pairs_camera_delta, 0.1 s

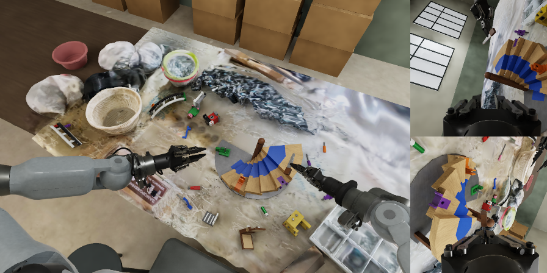R 289 95 808, -51 -34 79, -59 -53 -61, 4. L -7 54 833, 92 -19 34, -4 81 58, 26. Camera 949, 0 -53 -85

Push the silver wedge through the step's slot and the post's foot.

R: position x=-36 y=-9 z=-17 rotation rx=+7.9 ry=-7.8 rz=+1.9 grip=-4 | L: position x=+18 y=+2 z=-23 rotation rx=-18.5 ry=+1.5 rz=-3.3 grip=+1
